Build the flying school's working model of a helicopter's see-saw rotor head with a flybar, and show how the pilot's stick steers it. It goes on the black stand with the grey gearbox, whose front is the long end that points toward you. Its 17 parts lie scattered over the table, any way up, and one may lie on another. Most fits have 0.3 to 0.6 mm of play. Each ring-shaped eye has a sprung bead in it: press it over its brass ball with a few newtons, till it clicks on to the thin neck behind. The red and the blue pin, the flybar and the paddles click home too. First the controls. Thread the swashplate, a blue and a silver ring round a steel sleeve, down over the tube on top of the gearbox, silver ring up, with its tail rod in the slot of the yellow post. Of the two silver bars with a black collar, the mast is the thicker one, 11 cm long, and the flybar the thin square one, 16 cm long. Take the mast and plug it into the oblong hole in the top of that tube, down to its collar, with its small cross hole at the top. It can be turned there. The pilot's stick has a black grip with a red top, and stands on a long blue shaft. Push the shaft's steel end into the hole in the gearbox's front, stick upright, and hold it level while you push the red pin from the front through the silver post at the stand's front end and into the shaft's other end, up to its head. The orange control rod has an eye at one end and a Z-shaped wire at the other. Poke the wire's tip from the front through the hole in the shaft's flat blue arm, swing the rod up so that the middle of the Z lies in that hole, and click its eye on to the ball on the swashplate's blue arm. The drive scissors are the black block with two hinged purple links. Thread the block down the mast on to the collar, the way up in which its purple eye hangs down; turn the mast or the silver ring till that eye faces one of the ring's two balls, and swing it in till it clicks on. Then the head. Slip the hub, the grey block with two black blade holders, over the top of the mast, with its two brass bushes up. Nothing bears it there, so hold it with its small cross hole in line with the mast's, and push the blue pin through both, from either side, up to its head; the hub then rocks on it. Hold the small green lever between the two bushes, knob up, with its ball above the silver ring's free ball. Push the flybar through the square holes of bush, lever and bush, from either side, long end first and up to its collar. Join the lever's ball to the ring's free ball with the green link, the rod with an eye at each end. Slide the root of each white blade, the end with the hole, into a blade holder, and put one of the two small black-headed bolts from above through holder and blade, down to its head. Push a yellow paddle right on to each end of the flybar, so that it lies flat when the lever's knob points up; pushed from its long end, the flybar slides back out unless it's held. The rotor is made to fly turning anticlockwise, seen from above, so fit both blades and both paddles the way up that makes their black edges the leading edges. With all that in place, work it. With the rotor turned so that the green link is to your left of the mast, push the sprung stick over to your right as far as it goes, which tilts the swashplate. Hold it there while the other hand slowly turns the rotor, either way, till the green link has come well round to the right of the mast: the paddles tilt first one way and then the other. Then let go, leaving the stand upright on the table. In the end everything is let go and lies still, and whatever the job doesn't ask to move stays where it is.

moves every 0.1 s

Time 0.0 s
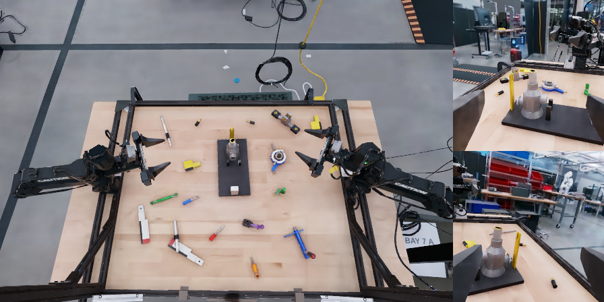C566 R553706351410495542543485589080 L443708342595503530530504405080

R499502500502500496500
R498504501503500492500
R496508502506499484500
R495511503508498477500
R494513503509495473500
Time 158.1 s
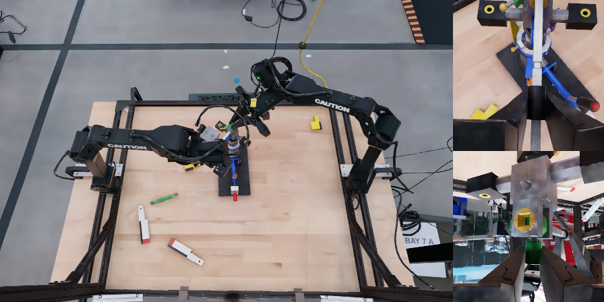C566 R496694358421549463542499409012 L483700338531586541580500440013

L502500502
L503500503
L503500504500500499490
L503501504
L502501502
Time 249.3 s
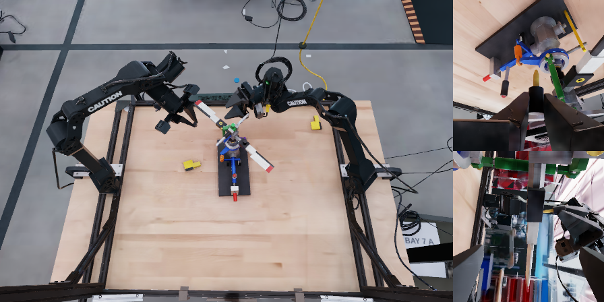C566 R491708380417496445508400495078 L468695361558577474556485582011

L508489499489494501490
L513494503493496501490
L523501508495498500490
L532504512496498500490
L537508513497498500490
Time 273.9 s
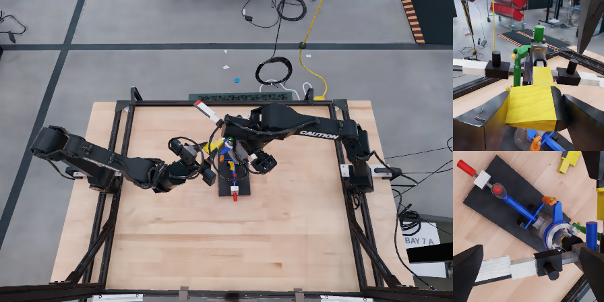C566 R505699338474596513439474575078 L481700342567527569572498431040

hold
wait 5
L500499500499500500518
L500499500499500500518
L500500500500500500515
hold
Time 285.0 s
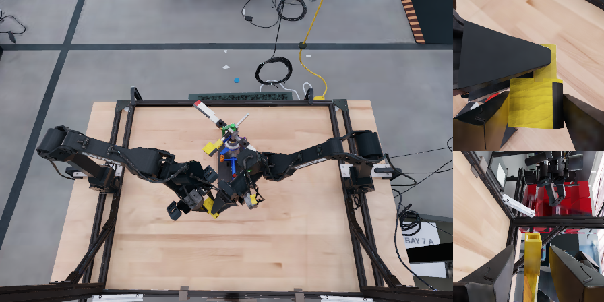C566 R482709291432521430478403492028 L479710298554579472430524433040

R498501498
R497500497
R497499499
R499500500500500501471
R500500500500500501471
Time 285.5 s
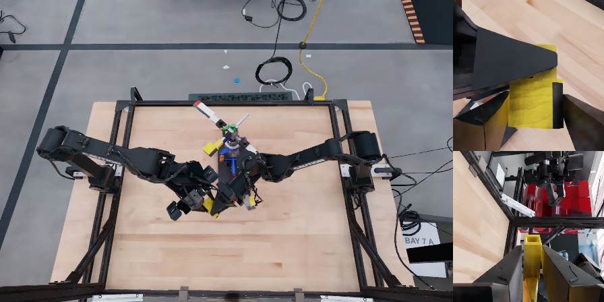C566 R481709290431521430479403492014 L479710298554579472430524433040

R500501500500500500484
R500500500500500500489
R500499500500500500489
R499499500500500500489
R500500500
hold
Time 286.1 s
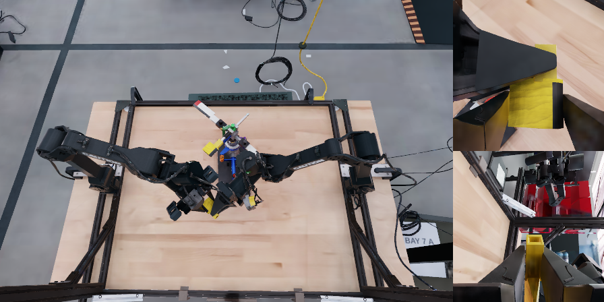C566 R481710290432521430478403492011 L479710298554579472430524433040

hold
hold
L499501500500500500518
L500500500500500500518
L500500501500499500515
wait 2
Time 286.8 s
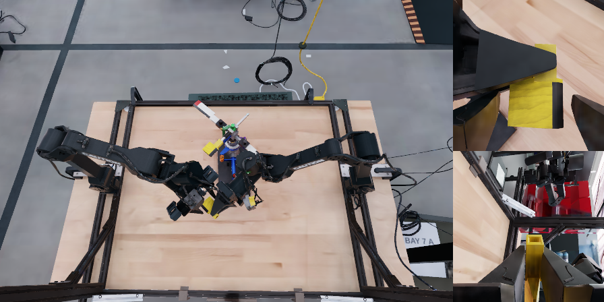C566 R481710290431521430479403492011 L479710298554579472430524433056

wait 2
L494492504
L488483506
L485477508
L484478507
L490487504
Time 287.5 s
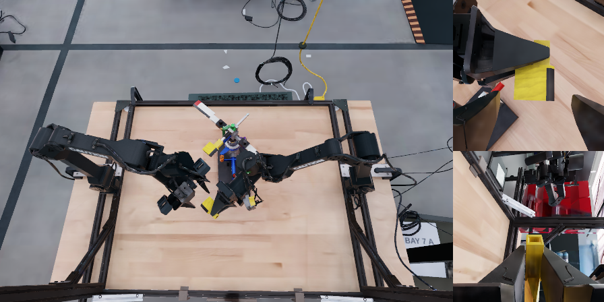C566 R481710290431521430479403492012 L473702301555579472431524432056

L497496501
hold
hold
R502492502 L503500503500497498492
R504484504500501500490 L505502507499494497492
R509469507500502500490 L509504515498486494485
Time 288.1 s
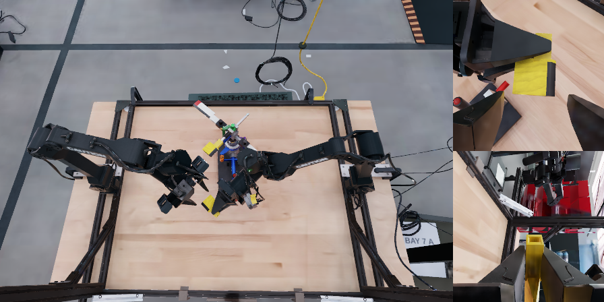C566 R482705291431521431478403492012 L474702303559577475435526428047

R513458509501502500490 L512503520498480491490
R515455509501502501490 L513503525497476489485
R516459508500502500490 L512502526496475488490
R513471508500503500490 L509501527494475487485
R509480509501504500490 L506500527493476486490
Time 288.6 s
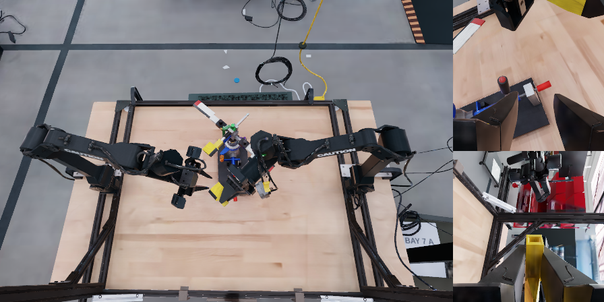C566 R489687295428521434479403492012 L480703315578562498475529408025

R504488518501509501490 L502498528492476485485
R500492525502513502490 L500498528491477485489
R499495538503519503490 L497496527490478485488
R499495547503523503490 L495497527490478484493
R503494555502526504490 L492496524490480485491
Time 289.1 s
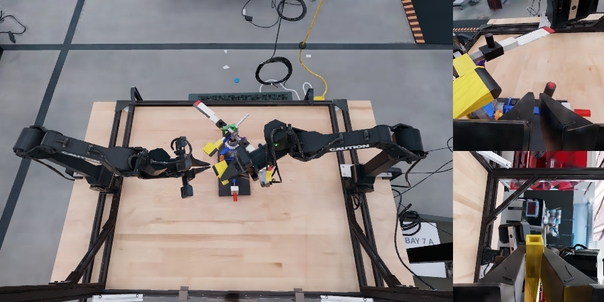C566 R489683310414521454480402493012 L479702327588544521515516403004

R506493557502528504490 L491496522490482485500
R511493558502528504490 L493497516493488489500
R514493558502528504490 L495499510496492493500
R520493556502527505490 L498499505498497497500
R523493554501527505490
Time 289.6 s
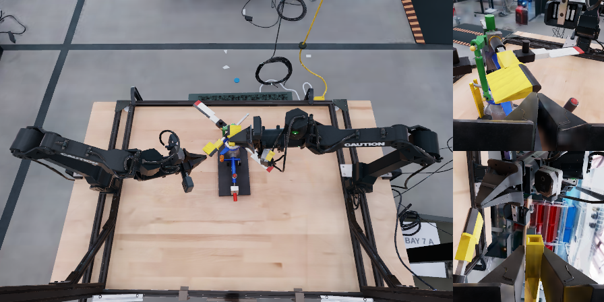C566 R496679341401514505486401497012 L476701334588532535536502407000

R528493552501527505490
R531494552500527504490
R534495548500526505490
R536495544500525505490
R533496536501521504490
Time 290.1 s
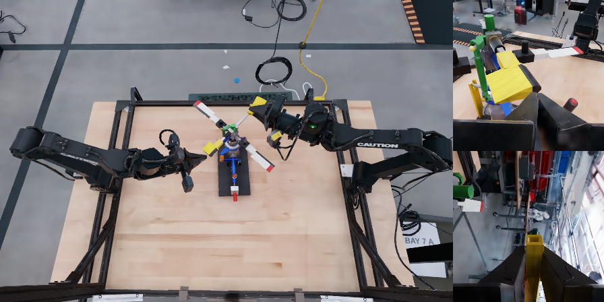C566 R512676365412506548493400500012 L476700334589532534535502406000

R530497530500518503490
R520500521500513503490
R512502513500508502490
R502510509500504501490
R495518508500503501490
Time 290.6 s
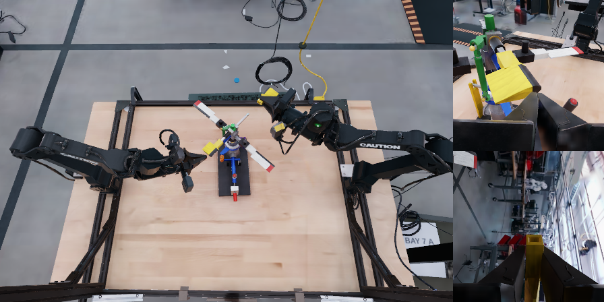C566 R518678374421502562497400500012 L476701334589532534535502406000

R489529510
R487538512500502500490
R489543511500502500490
R491542509500502501490
R495531506
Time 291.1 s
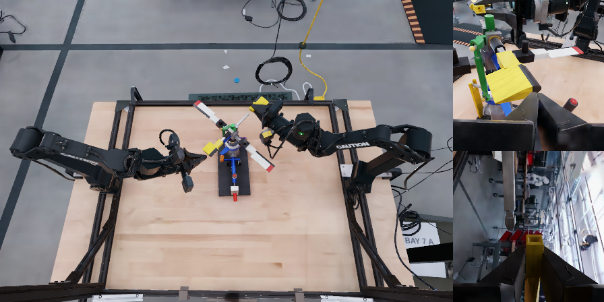C566 R514696378423501564498400500012 L476700334589532534535502406000

R498519504
R499508502
R500504501
hold
hold
R500500499500502500490
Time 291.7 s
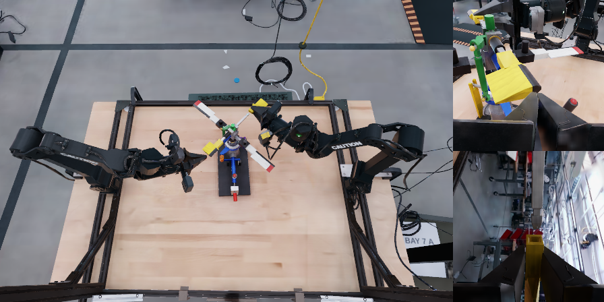C566 R513699379424501565498400500012 L476700334589532534535502406000

R499500498499503499490 L500501501
R498499498 L501501502502500499500
R498499498 L501502502502500498500
R497498497 L502501503
R497499496 L501501502501500499500
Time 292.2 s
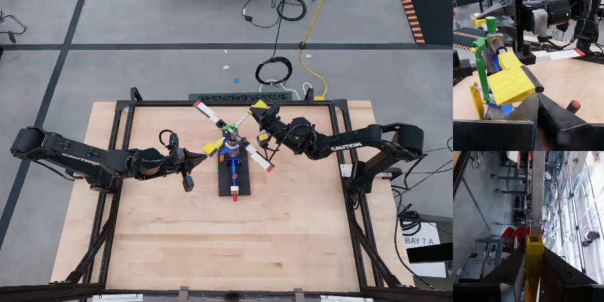C566 R512699378425503566497400500012 L477701335589529535536503407000

R496500496 L501501502
R497500497 L501501502501500499500
R498499498
R498499497 L500502501501501499500
R498500498 L501501501
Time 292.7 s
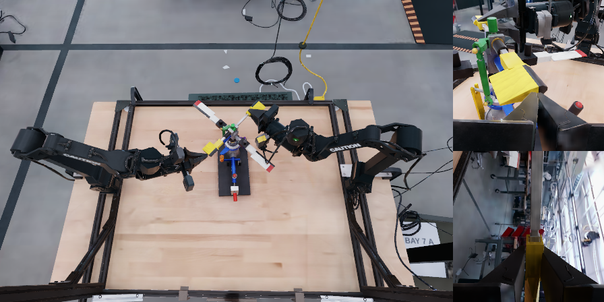C566 R511699376425503566497400500012 L477701335590527534535503406000

hold
hold
hold
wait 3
R499500499500500501490
R498500498500499501490 L501499501
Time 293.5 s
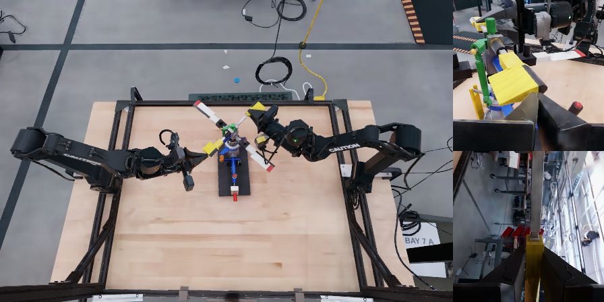C566 R511699376425502567497400500012 L477701335590527534534503406000

R496499496501498501490
R495500496 L502499502499499500500
R496500496500498501490
R497499496
R497500496500500500490
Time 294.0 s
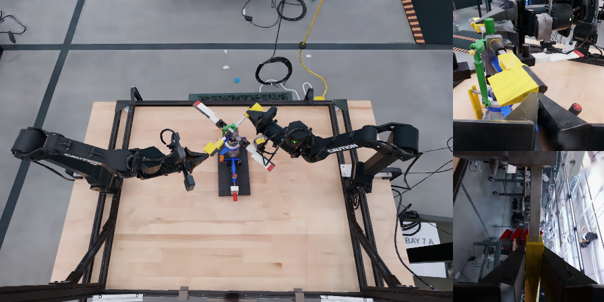C566 R510699375425501566499400500012 L478701335590527534534503406000

R496500495500501500490
R496500495 L501500502
R498499497 L500500502
R497499497500501500490
R497499497
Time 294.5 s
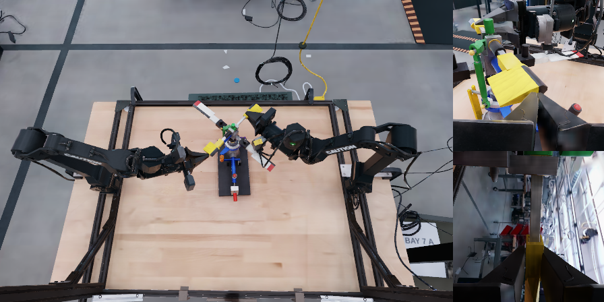C566 R509700374427501568498400500012 L478701335590527533534502406000

R498499497
R498499497
R498499497
R498499497
R498499497
R498499497
R498500497
R498499497
R498499497
R498499497
R498499497
R498499497
R498499497500498500517
R498499497500498500517
R497499497500498501514
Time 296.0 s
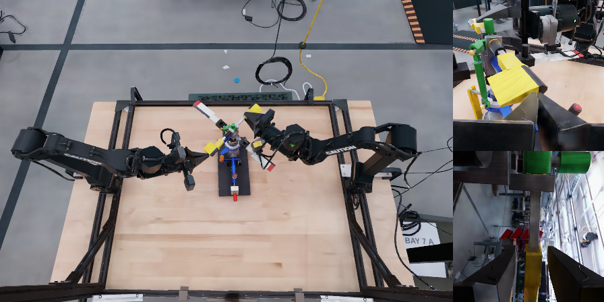C566 R508699373425501566498400500026 L478701335590527533534502406000

hold
hold
hold
hold
R504500497 L499500499
R509501495500501500500 L499500497500498501500
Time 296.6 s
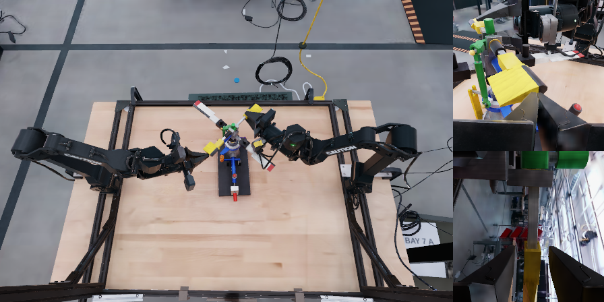C566 R509699372425501567499400500027 L478701335590528534535503406000

R515501491500502499500 L499500497
R518501488 L499499496499498500500
R516499490500500498489 L499500497
R512497492499498498489 L500500498
R507491496499493496484
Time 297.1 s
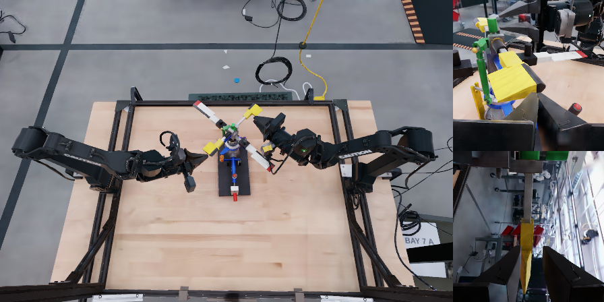C566 R516698368425503566497400500015 L477701334589528537538502407000

R505488498498489494490
R506486497498488494487
R508486496498488495493
R506491499498490496500
R504494503499491498500
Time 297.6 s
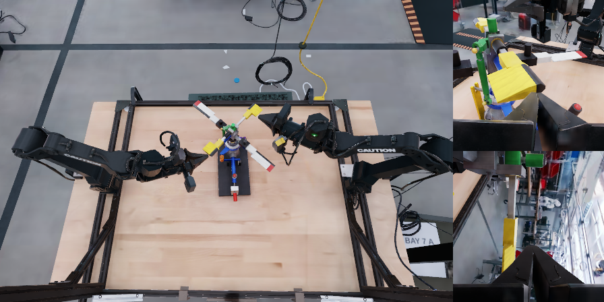C566 R519693368415512551488401504000 L478701334589528537538502407000

R504498510501491499500
R504499515503490500500
R507501520505488501500
R511502523506486501500
R515502521507487501500
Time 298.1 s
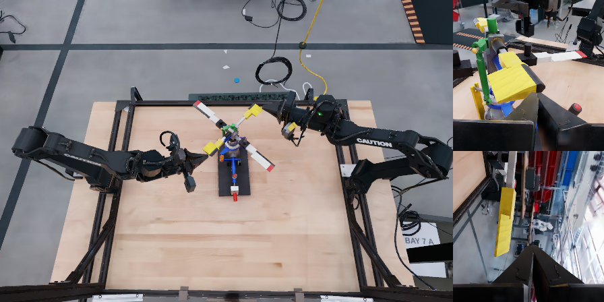C566 R523692377406508534490401496000 L478701334589528537538502407000

R516502517506488501500
R511504512504491500500
R507503508502492500500
R497506507499492500500
R490510507497490500500
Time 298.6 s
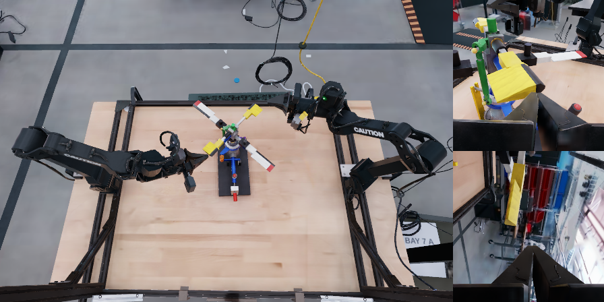C566 R526694382402506519492401492000 L478701334589528537538502407000

R485513507495488499500
R483515508493488499500
R487512507494491499500
R491509504496494499500
R496504502498497500500
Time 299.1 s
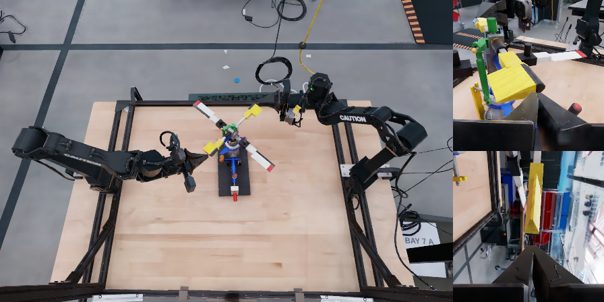C566 R520700385400508504492400500000 L478701334589528537538502407000

R499502500
hold
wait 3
R499501499 L500500501
R499501498 L501499502
R498500497501500500500 L501500502500501501500
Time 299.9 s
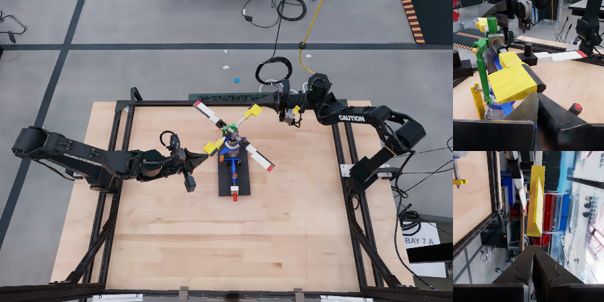C566 R519700385400508503492400501000 L478701335589528537538502407000

R497501496 L502499503
R497500495 L502500503
R497500495501500501500 L502499502499501500500
R498500497
R498501497
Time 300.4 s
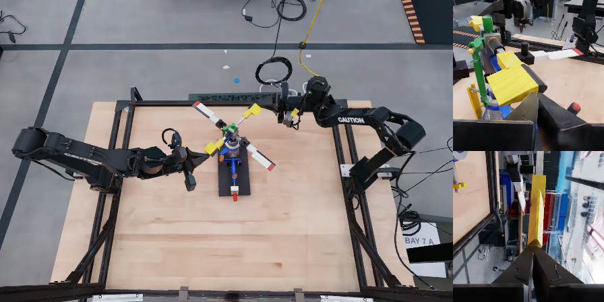C566 R518700383400507503493400499000 L478701335589530534535502406000

R498500498
R499500498
R499499499
R499499498
R498498498
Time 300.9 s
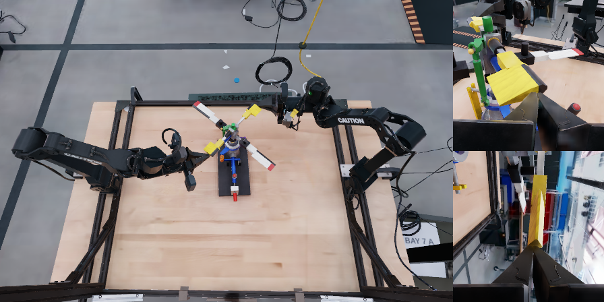C566 R518700383400507504493400499000 L478701335589530534535502406000

R498498498
R498498498
R499499498
R499499498
R499499498
R499499498
R499499498
hold
R501500501 L498500499
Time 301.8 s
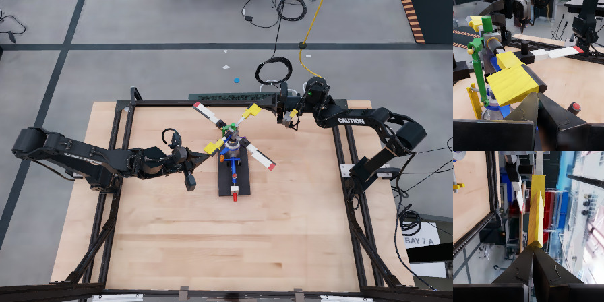C566 R517700383400507505493400499000 L478701335589530534535502406000

R502500504501499500500 L497500496499499499500
R504500508 L494501493499498499500
R507501513502499499500 L493501489
R506499513500500499500 L495500491505500501500
R504498509499500499500 L497500494511500503500
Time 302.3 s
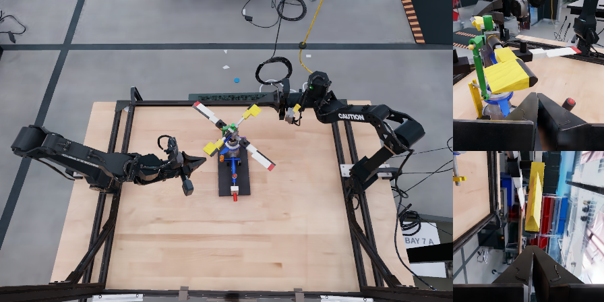C566 R519699386400508501492400498000 L476701332588528538538505408000

R499493502494501499500 L500500497519502506500
R496489498490502498500 L502502498524503509500
R494481492483503497500 L503501499527504511500
R494476488479504496500 L503500499528503511500
R495471482475505495500 L503500499528503512500
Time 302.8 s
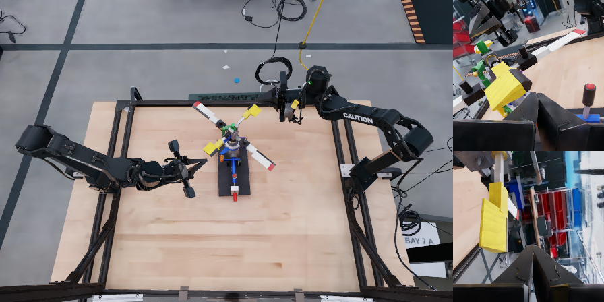C566 R517691382401513501487404524000 L477701331586524545528550418000

R496470478473505495500 L502501498528503513500
R500472478476506496500 L502501498528503513500
R503477479479506496500 L502501499528503513500
R503485483483505496500 L502501498528503514500
R502490486485504496500 L502502498528502515500
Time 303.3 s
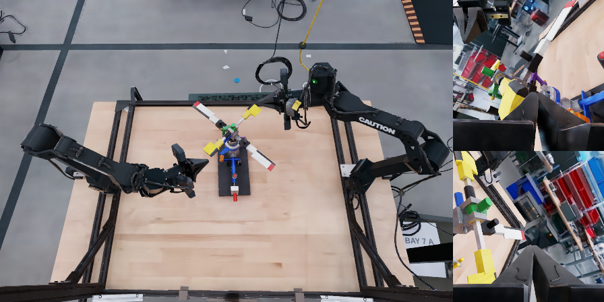C566 R516680371403523503483420558000 L478702331583521552509587452000

R498499487483505496500 L502501498528502515500
R495506486481507495500 L501501498527502515500
R493512484477508494500 L500502497527501515500
R492514482475510494500 L500502497527501516500
R493517480474511493500 L500502497526501516500
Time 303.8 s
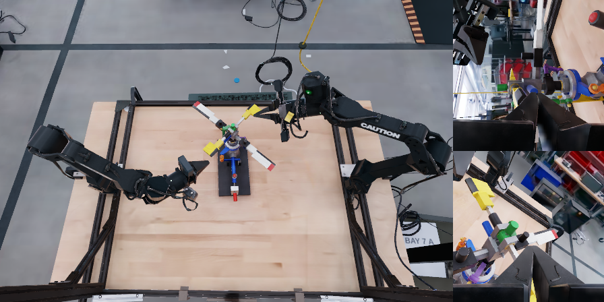C566 R513684361406534504486449585000 L478702330579516559482598497000

R494518478473512492500 L500502497526501517500
R496519478473514492500 L500502497526500517500
R497517477474515493500 L500501497526500517500
R500518477476516492500 L500503497524500517500
R502518477476517492500 L501503497521500516500
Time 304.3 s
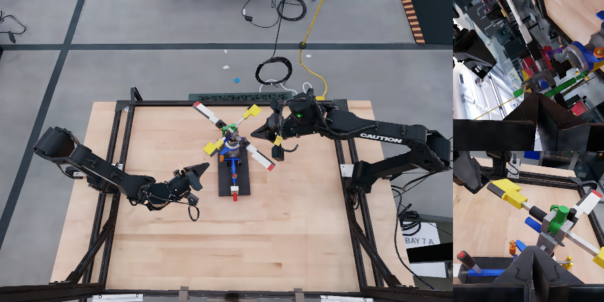C566 R512693350413548508502488599000 L478703330576512564457584535000

R505517475477519493500 L506509497518500514500
R507517476478520493500 L510512496515501511500
R510516475479521494500 L516520496516501512500
R512516476480522495500 L520526497518501514500
R514513477481524497500 L521535498521502516500
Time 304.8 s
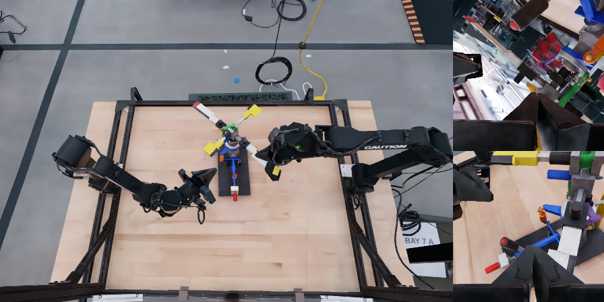C566 R517701335424564516540525588000 L484713328573509567439554559000

R517513478483526497500 L520538498522502517500
R519509479485526499500 L516536500520501516500
R519506481487525502500 L512532500517501513500
R518503485489523504500 L507521501511501508500
R517501486491520505500 L504513500506501505500
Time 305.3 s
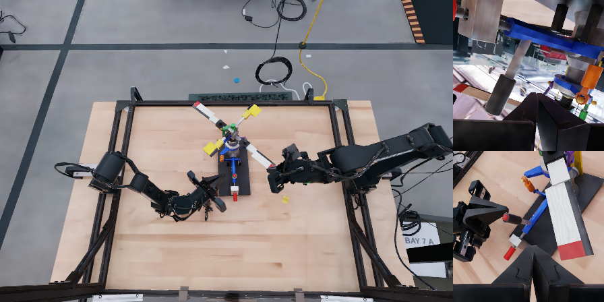C566 R526705324433568531570543557000 L490728329573506569432520570000

R512501492494514504500 L502505499502501502500
R507499496497510503500 L501502499
R503499500500505501500
hold
R500500503
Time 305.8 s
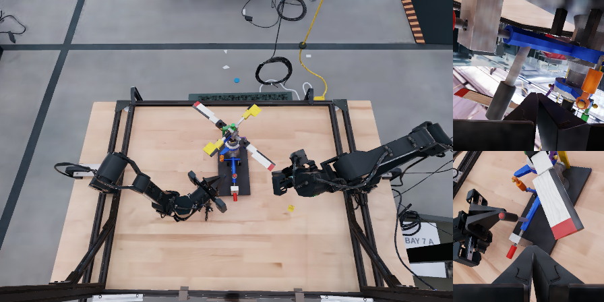C566 R529705321435567536574547547000 L491729328573506568432519571000

R500500502
R500500502
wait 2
R495505503 L502500500
R492509505 L504500501
R487513508 L508499500
R485514509 L509500500
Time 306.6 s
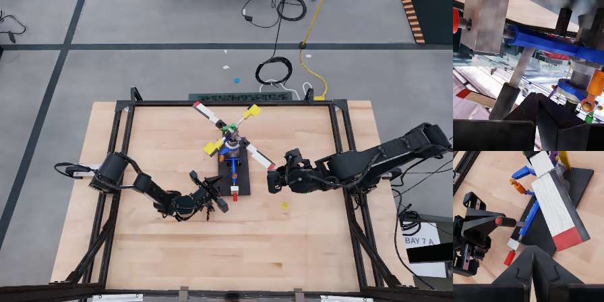C566 R525708324435567536575547547000 L493728329573506568432519571000

R487514508 L508500500
R490511506 L508500501
R491509505 L509499501
R493507504 L508500500
R497504502 L507499500
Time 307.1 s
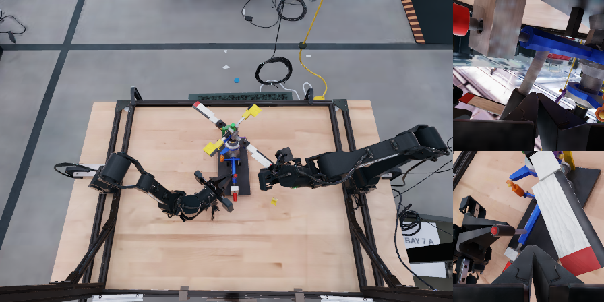C566 R520713327435567536575547547000 L496728329573506568432519571000

L507499500
L507499500
L506499500
L506499500
L506499499
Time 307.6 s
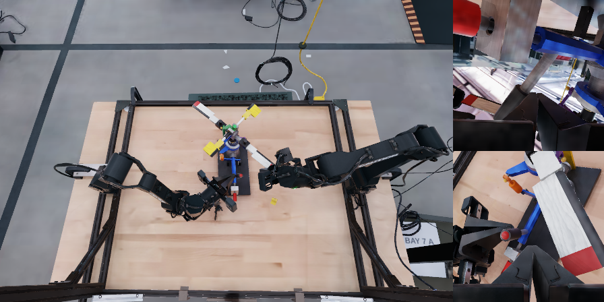C566 R520713327435567536575547547000 L499728329573506568432519571000

L504499499
L503499500
L503499500
L503500499
L502500498
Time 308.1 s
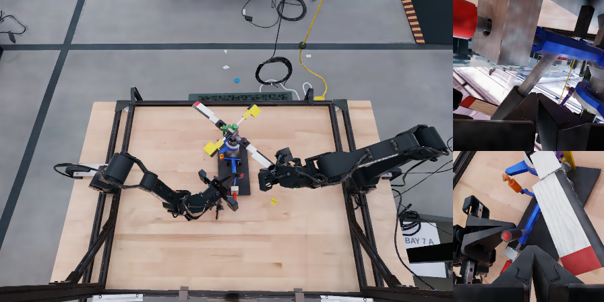C566 R521713327435567536575547547000 L500728330572506569431519570000

L501499498
L501499498
hold
L501499498
L501499498
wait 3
R501500501
R502500502
R504501505
R505500507
R508500509500498500500
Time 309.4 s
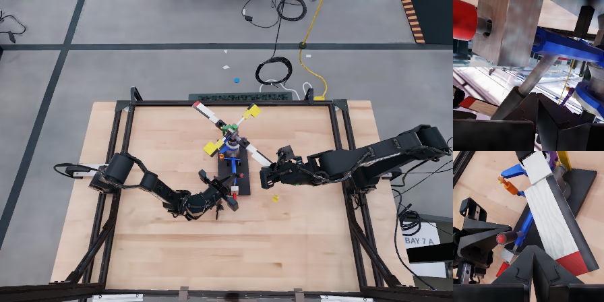C566 R522713329435567536575547547000 L500728330572506569431519570000

R510501511500496500500
R513501515500494500500
R515500516501493500500
R515500518501491500500
R514500519501491500500
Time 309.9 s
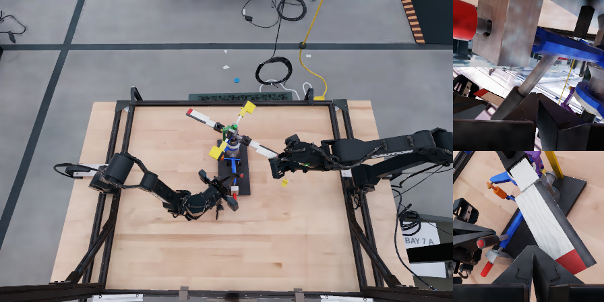C566 R528713336432567530570547554000 L500728330572506569431519570000

R513501520500491500500
R512501520500491500500
R511500522501490500500
R510500521501490499500
R508500522501491499500
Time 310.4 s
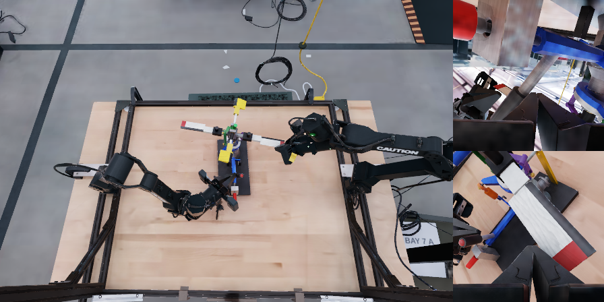C566 R534713347428567516559548565000 L500728330572506569431519570000

R506500522501491500500
R505501523501491500500
R504500523500491500500
R502500523500492499500
R500499524501493500500
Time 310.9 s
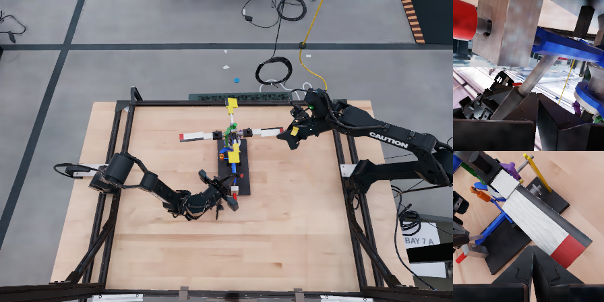C566 R536713359426567506549548573000 L500728330572506569431519570000

R498499524501493500500
R498500524500494500500
R496500524500495500500
R495500524500495500500
R493500523501496500500
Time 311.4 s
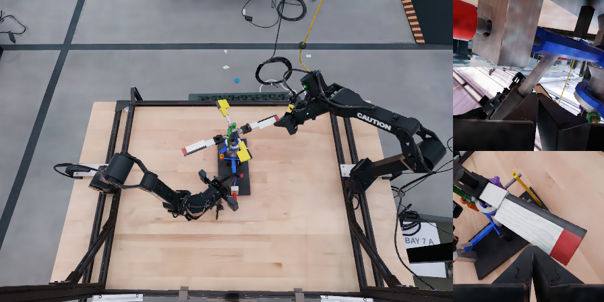C566 R535713370426567499542548577000 L500728330572506569431519570000

R492499522501496500500
R490500522
R489499522500498500500
R487500521
R486499521500498500500
